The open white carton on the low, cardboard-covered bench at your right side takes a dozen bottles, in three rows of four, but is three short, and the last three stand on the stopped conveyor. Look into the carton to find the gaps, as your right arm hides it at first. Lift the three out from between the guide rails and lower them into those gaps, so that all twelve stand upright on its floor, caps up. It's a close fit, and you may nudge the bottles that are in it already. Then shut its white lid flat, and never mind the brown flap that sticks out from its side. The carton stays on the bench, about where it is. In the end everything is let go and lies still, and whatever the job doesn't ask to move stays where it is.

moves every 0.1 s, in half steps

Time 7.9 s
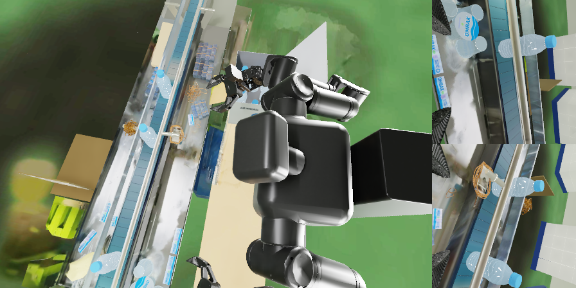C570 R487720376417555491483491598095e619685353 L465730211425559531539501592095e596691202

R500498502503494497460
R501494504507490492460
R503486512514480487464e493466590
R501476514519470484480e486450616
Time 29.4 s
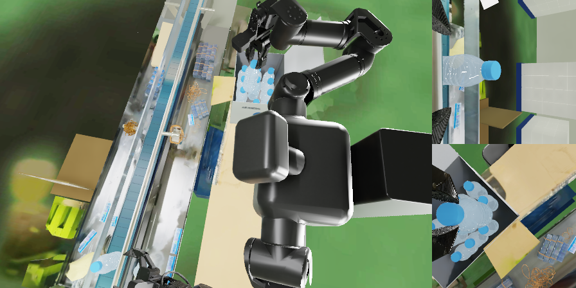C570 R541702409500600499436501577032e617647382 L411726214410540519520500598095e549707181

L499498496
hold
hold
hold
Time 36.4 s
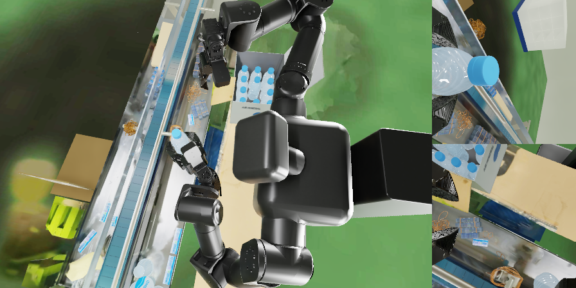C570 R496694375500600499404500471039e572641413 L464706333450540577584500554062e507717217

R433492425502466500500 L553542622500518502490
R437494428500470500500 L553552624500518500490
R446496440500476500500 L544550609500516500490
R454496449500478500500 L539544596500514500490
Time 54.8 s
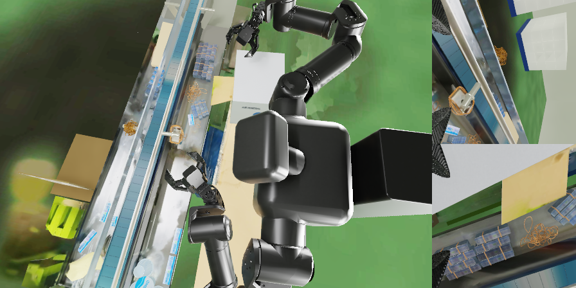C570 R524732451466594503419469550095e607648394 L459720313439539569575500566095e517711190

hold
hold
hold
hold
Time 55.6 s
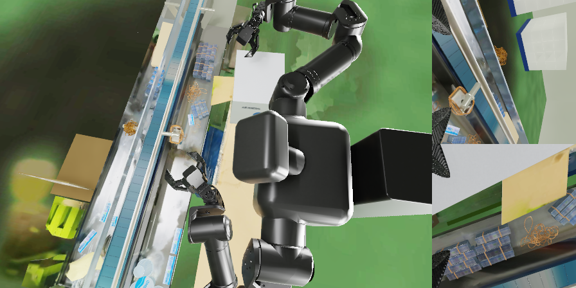C570 R524732451466594503419469550095e608648394 L459720313439539569575500566095e517711190

hold
hold
hold
hold
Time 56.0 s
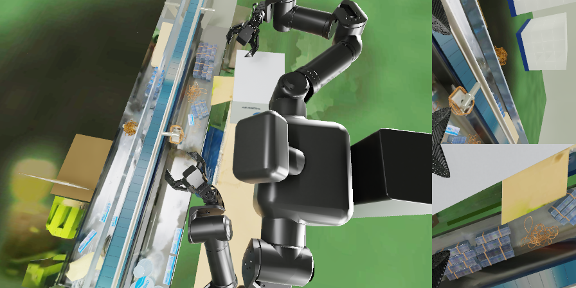C570 R524732451466594503419469550095e608648394 L459720313439539569575500566095e517711190

done
